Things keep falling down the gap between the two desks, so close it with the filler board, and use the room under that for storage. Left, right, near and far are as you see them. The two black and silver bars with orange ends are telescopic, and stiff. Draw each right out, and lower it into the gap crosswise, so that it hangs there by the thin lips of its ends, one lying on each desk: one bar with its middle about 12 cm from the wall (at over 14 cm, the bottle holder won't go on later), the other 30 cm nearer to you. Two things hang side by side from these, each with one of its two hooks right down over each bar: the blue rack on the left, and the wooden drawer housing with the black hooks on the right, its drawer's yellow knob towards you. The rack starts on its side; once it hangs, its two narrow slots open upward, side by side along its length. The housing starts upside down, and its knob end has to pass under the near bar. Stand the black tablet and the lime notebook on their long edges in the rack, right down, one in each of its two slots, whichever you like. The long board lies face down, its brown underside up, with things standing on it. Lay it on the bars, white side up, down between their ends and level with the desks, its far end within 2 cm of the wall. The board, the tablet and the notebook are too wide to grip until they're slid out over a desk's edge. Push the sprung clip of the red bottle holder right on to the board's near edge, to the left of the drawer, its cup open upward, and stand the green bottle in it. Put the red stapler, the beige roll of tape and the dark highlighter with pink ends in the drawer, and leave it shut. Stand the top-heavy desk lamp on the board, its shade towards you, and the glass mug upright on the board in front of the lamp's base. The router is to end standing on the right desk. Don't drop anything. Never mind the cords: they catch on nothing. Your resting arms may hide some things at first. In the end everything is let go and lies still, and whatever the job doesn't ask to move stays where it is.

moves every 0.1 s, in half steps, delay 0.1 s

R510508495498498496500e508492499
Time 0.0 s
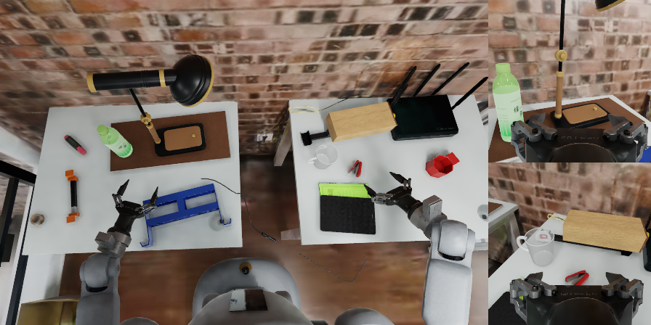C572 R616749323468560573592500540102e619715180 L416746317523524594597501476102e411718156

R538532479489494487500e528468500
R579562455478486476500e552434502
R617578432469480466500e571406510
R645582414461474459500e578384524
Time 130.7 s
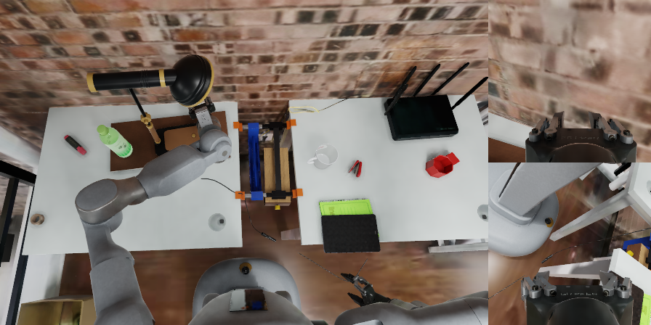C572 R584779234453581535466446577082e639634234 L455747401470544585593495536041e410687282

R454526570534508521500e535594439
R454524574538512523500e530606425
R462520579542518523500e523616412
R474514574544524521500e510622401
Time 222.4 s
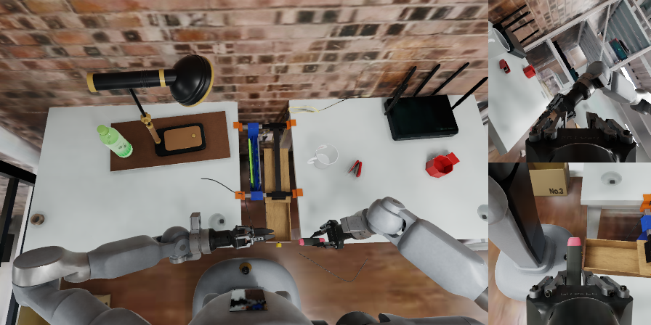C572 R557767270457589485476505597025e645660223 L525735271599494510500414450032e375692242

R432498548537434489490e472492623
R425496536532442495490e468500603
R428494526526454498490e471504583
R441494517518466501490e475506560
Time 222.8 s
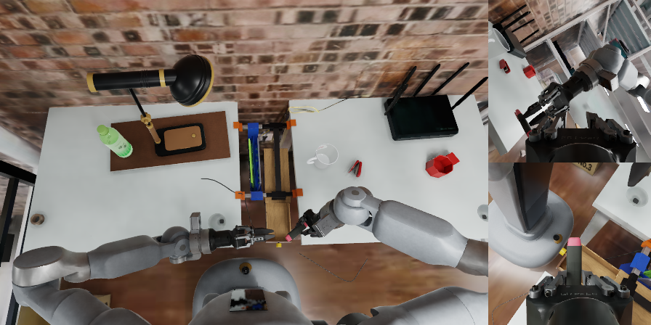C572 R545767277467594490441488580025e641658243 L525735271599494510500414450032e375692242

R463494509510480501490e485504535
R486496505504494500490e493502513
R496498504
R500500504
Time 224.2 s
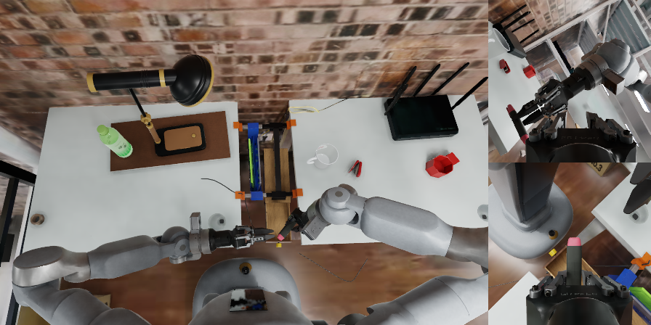C572 R539767279470595493429483568025e636659253 L525735271599494510500414450032e375692242

R495568510512446479490e445524587
R485576511514440477490e432536596
R469574515516438481490e423544593
R461566515515442485490e424544578
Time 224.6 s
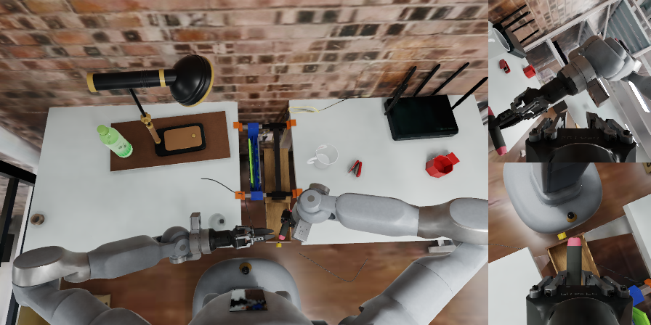C572 R537781283487599496407489534025e626664269 L525735271599494510500414450032e375692242

R461552509511454489490e435538560
R472532504507472493490e457526536
R490514499502490498490e483512513
R500506498
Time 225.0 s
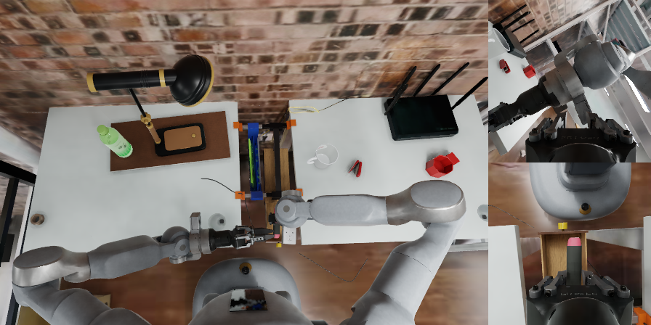C572 R532790285494600502400494506025e614671280 L525735271599494510500414450032e375692242

hold
R500502496
R500502496
R500502496
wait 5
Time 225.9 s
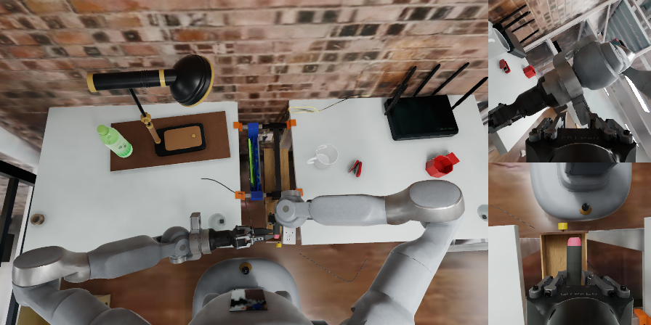C572 R532790285495600502400494506025e614671280 L525735271599494510500414450032e375692242

R500498502502500500490
R502498504506500500490
R502528504
R502558500
R502562498
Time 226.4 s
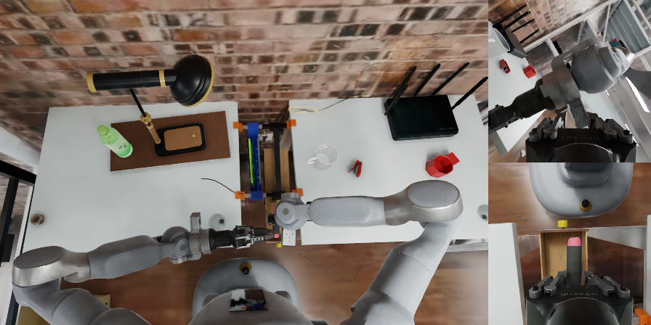C572 R531794285494600504400494506025e614673280 L525735271599494510500414450032e375692242

R502554500
R502548504
R502536502
R502528502
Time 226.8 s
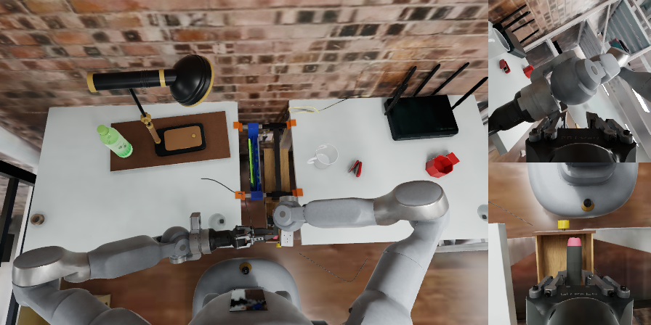C572 R532804285495600504400494506025e611678281 L525735271599494510500414450032e375692242

R500526502
R502526502
R500520502
R500516502
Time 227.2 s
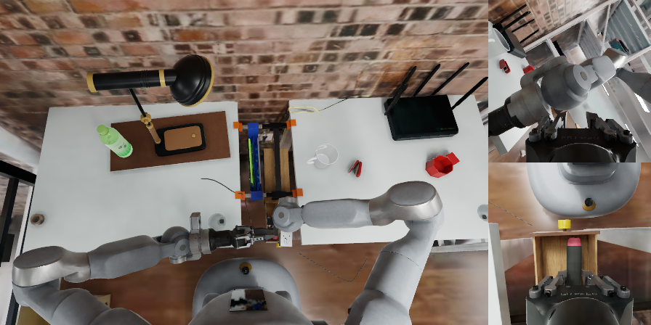C572 R532809285495600504400494506025e609681281 L525735271599494510500414450032e375692242

R498510502
R500510502
R498512504
R500514502
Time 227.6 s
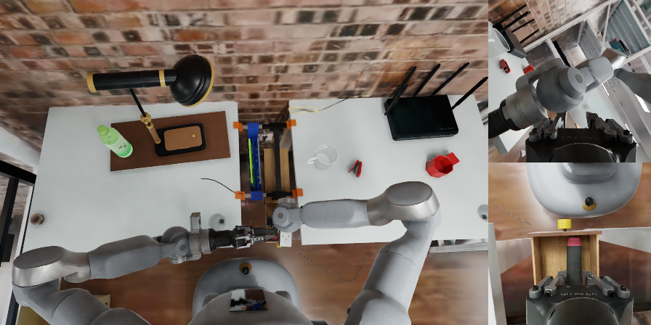C572 R532812285495600504400494506025e608683282 L525735271599494510500414450032e375692242

R500512502
R500506502
hold
hold
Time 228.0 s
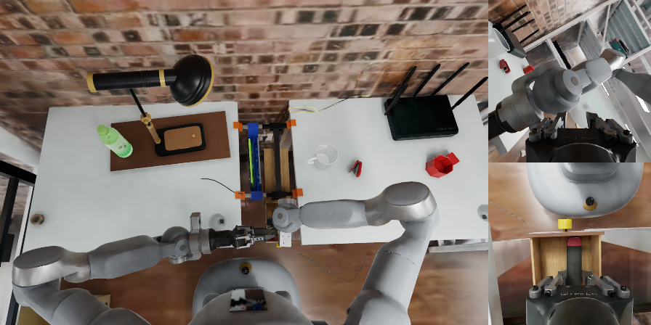C572 R532814285495600504400495506025e608684282 L525735271599494510500414450032e375692242

hold
R500500502500500500514
R500500502500500500509
R500500500500500500507
R498498500
hold
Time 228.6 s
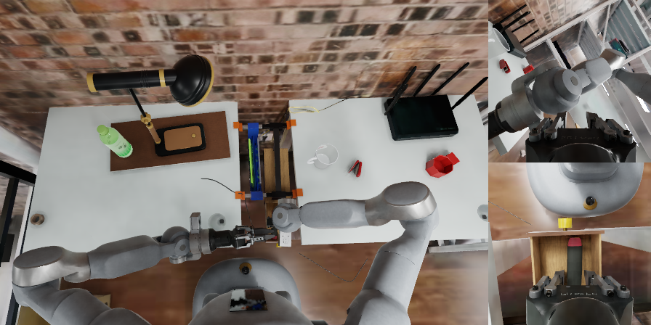C572 R532814285495600504400495506033e608683282 L525735271599494510500414450032e375692242

hold
R500464500
R500430500
R498404500
R498396494
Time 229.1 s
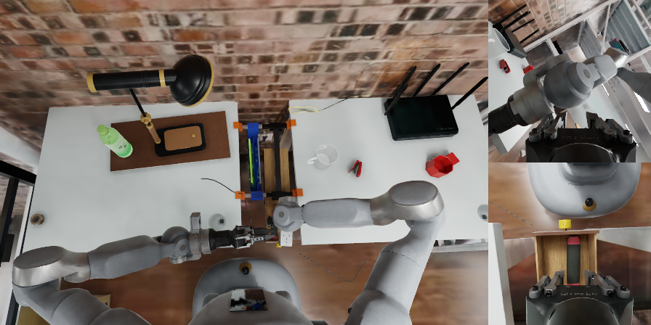C572 R532805285495600504400495506033e610679281 L525735271599494510500414450032e375692242

R497388488
R497384486
R495428492
R496476500
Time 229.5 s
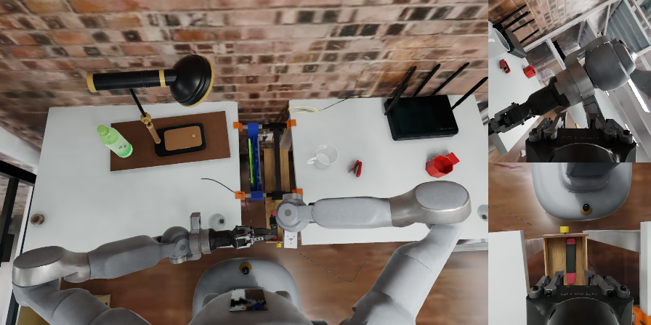C572 R532784283495600504400495506033e616669279 L525735271599494510500414450032e375692242

hold
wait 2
L472530528501492508500e491488493
L396598599501474532500e471458468
L284666676501450556500e451424440
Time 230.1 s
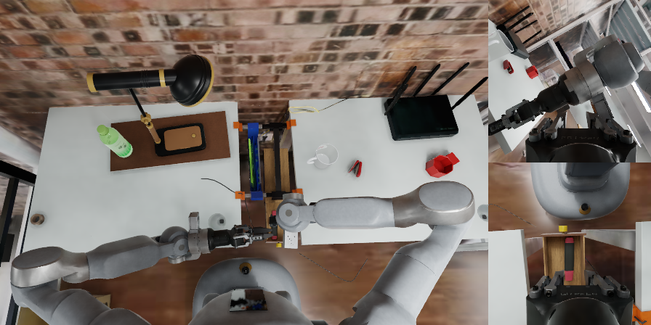C572 R532782283495600504400494506033e616667278 L520739276599499514506414450032e373690240

L338612624501464540500e468446456
L301600615501460542500e472444450
L243596621502452548500e471434436
L300568587503464534500e480454451
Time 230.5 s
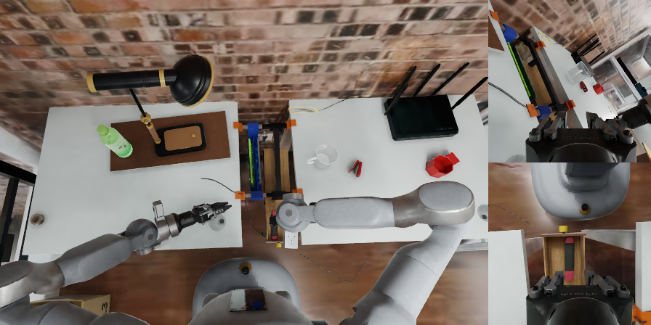C572 R532782283495600504400495506033e617667278 L470767307581535548555426461032e366677230

L395528539501482516500e492478477
L455510518500492506500e497490490
L467508513500496506500
L496500502
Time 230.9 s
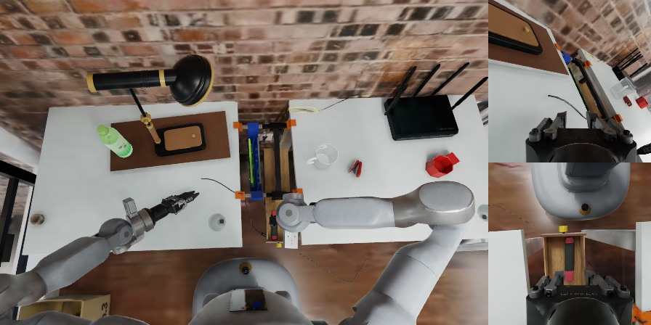C572 R532782283495600504400495506033e617667278 L458771311575540553562430465032e364672224

L496500504
L496500504
L496498502
L496498502
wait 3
R510500519502504500500e509500491
R542500573512514501500e534500469
R594496639524528498500e563500437
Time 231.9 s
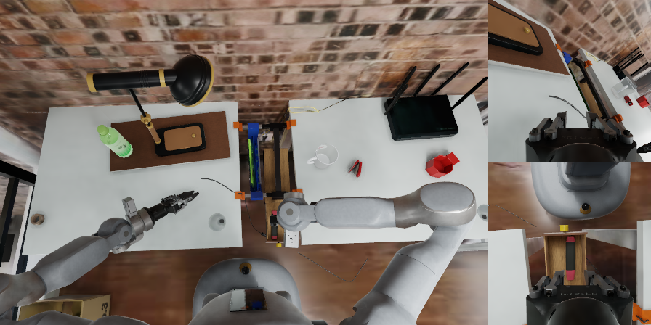C572 R535782288495600507401494509033e621667273 L457771312575540553563430465032e364672224

R657488678532538495500e581500407
R717476681535544489500e585498387
R763466655533546483500e578494377
R770460612529542482500e563492383
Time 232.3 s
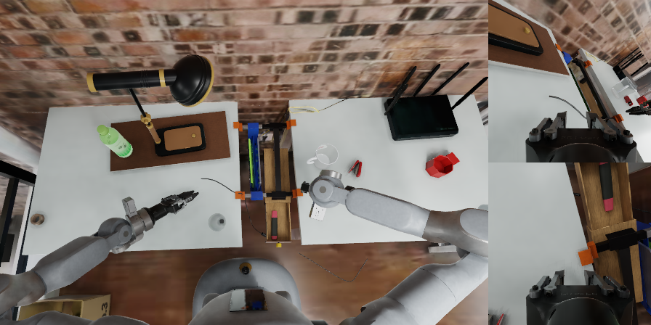C572 R568779319505596528405496531033e633667258 L457771312574540553563430465032e364672224

R736460569523536482500e544492402
R655472531513524487500e525496438
R561488511506508496500e508498475
R510496505
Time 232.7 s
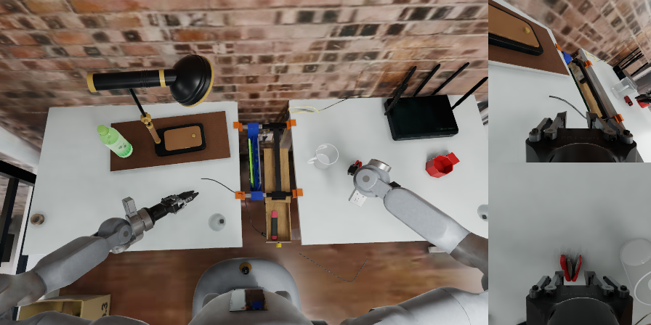C572 R608773332522590537413500550033e642666241 L457771312574540553563430465032e364672224

R500498504
hold
hold
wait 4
R502498502500502500531
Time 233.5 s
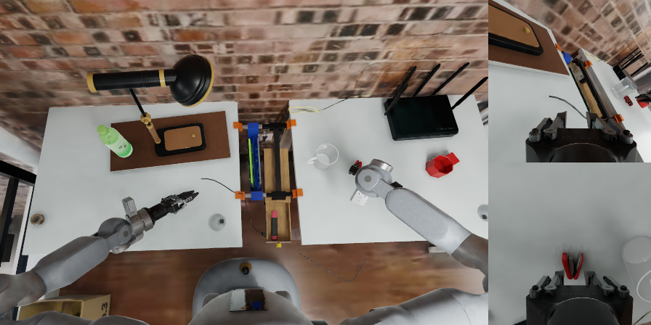C572 R608773332521590538413500550033e642665240 L457771312574540553563430465032e364672224

R504494506500502498531
R507518513500502498521
R508536519500500500506
R511544513
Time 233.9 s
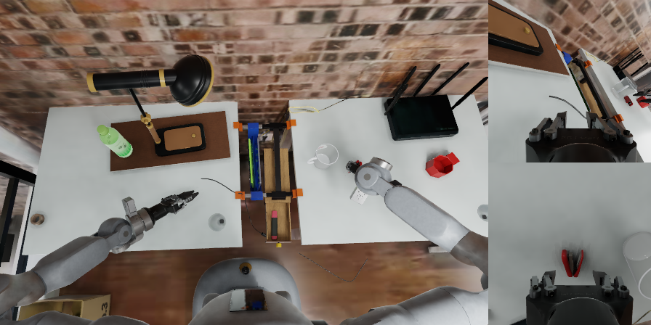C572 R609774334522590538414500550063e641666242 L457771312574540553563430465032e364672224

R511536509
R507528509
R505522508
R504518506
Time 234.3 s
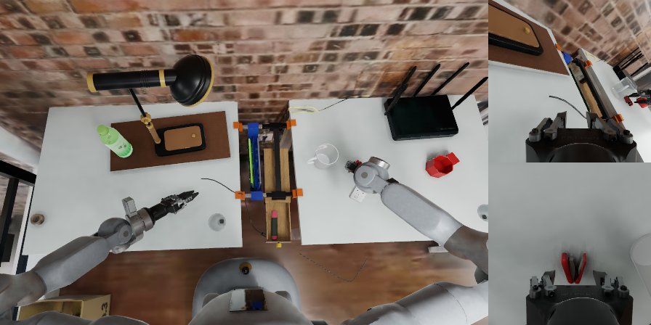C572 R611781337522590538414500550063e640668245 L457771312574540553563430465032e364672224

R502518504
R502516504
R502516506
R502516506
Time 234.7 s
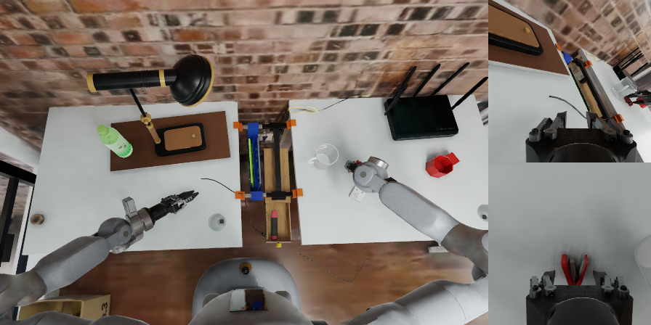C572 R612784338522590538414500550063e639669247 L457771312574540553563430465032e364672224

R500512502
R500506500500500500460
R498502500500500500460
R498502500500500500460
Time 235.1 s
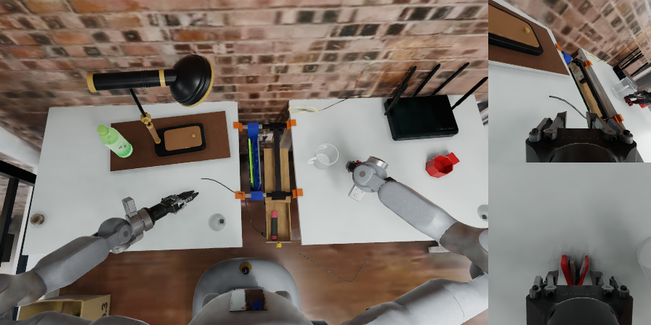C572 R612785339522590538414500550038e639669248 L457771312574540553563430465032e364672224

R498502500500500500463
R500502498500500500463
R500502498500500500463
hold
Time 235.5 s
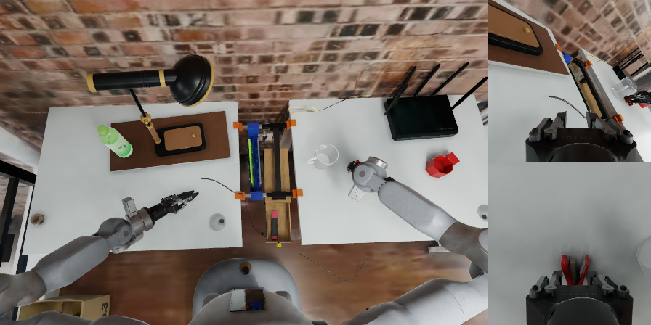C572 R612785339522590538414500550038e639669248 L457771312574540553563430465032e364672224

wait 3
R500490498
R500478498
R500440502
R499410508
R488392495506498496490
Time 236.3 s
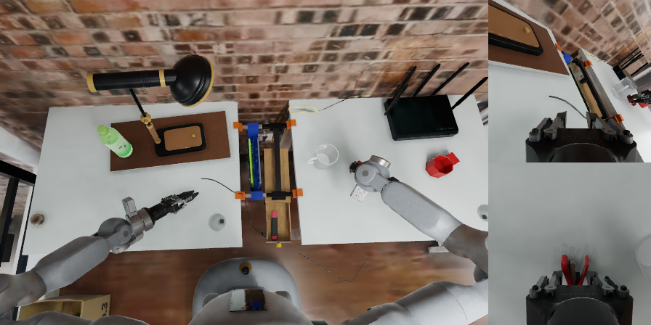C572 R613779337523590536414501550038e640667245 L457771312574540553563430465032e364672224

R478390474507496491490
R471388466509494491490
R473384470509494489490
R473382470509494489490
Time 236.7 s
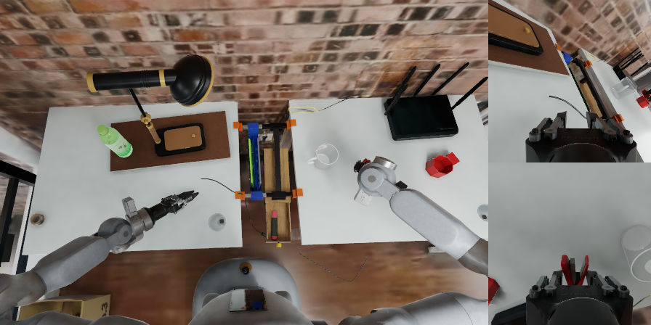C572 R610756330529587540413507549038e643663235 L457771312574540553563430465032e364672224

R471382470511492489490
R483428483507496493490
R490474497
R500494502
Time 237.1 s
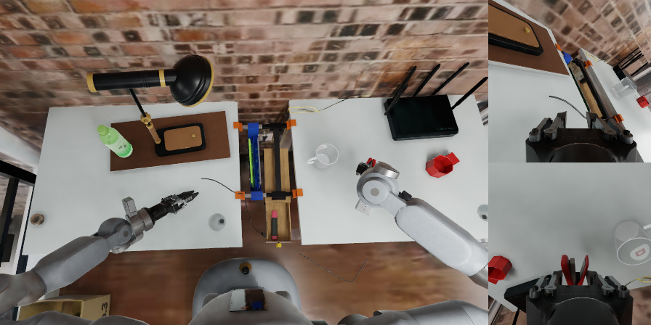C572 R606742326532584545412509546038e645661230 L457771312574540553563430465032e364672224

R500494504
R500494504
R500494504
R500494502
R500496502
hold
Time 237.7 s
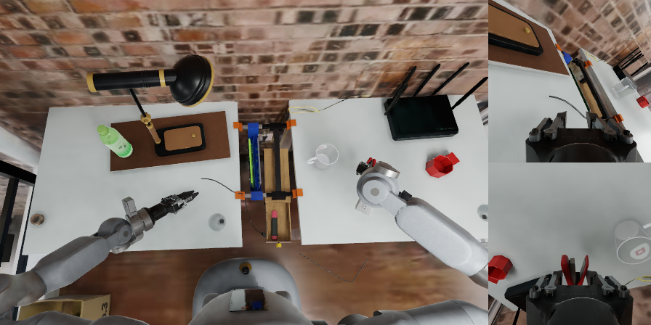C572 R606741326532583545412509547038e644661231 L457771312574540553563430465032e364672224

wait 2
R486512499500496498490e499500510
R450544496498488496490e489504541
R396590482493474493490e477514582
R346626460491462493490e459528614
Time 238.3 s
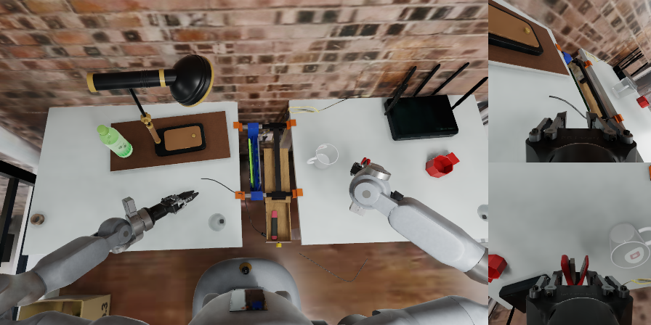C572 R600746327532582547410511542038e642662237 L457771312574540553563430465032e364672224

R308646429490454499490e442544629
R291646397488450505490e426560628
R291630371489450511490e417570615
R310606359489454515490e417572593
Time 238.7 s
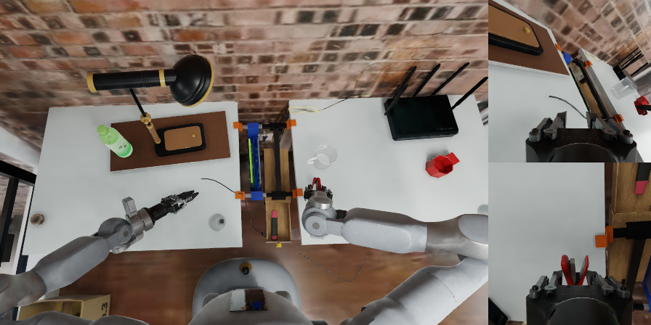C572 R562772313516584552401511512038e631671261 L457771312574540553563430465032e364672224

R349574370489464515490e429564566
R408542409493478511490e453542536
R465518459496490504490e483516513
R495506488
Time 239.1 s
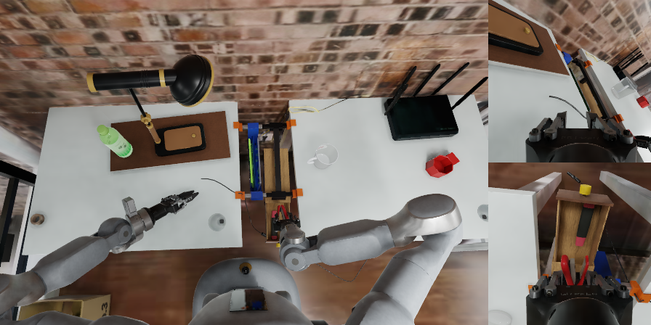C572 R537784293498587549400503491038e619681273 L457771312574540553563430465032e364672224

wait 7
R500500502
R500498504502498500490
R502526506
R502558502
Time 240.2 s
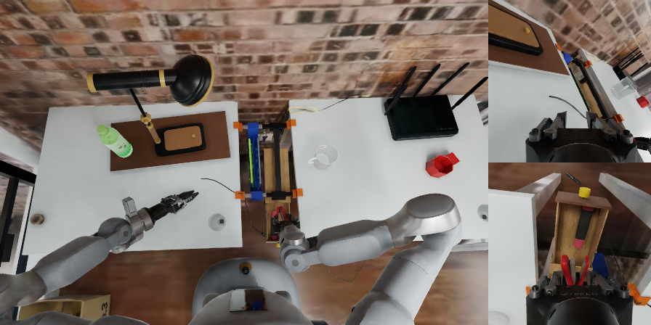C572 R536786293496587550401502489038e618683274 L457771312574540553563430465032e364672224

R504566498
R502558498e477524512
R500550502e479520512
R500536502
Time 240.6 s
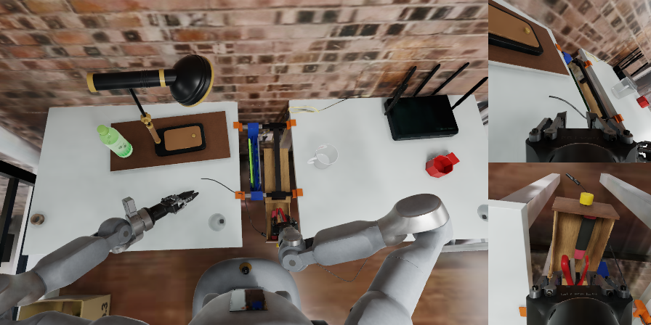C572 R536797292497587550401502489038e615687274 L457771312574540553563430465032e364672224

R502530500
R500528500
R500526500
R498522500
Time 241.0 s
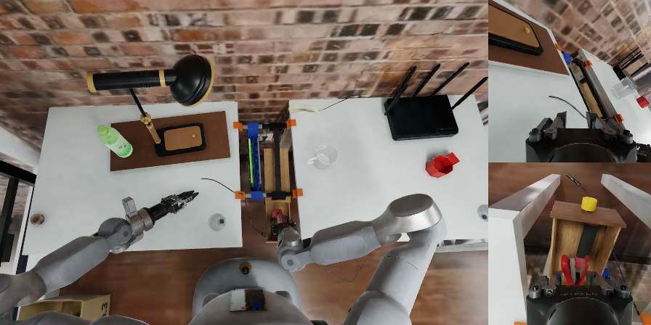C572 R537803292497587550401503489038e613689275 L457771312574540553563430465032e364672224

R498518500
R500510500
R498510500
R498514500
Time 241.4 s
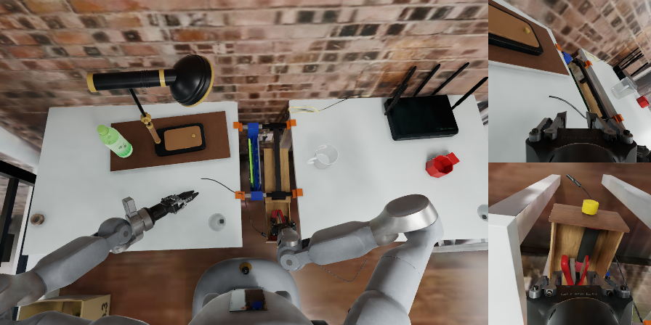C572 R537806293497587550401503489038e612691275 L457771312574540553563430465032e364672224

R498516500
R500512500
R498506500
hold
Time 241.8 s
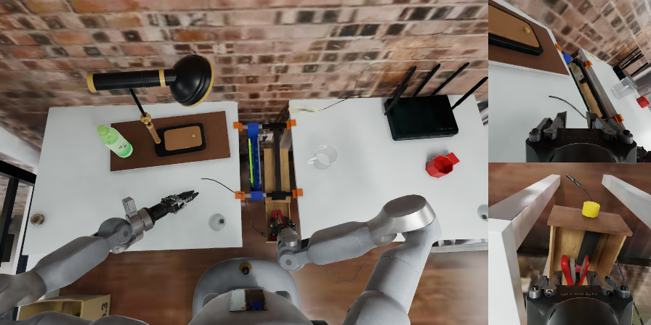C572 R537808293497587550401503489038e612692275 L457771312574540553563430465032e364672224

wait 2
R498500500502500500514
R498500500502500500513
R502502498500500500511
hold
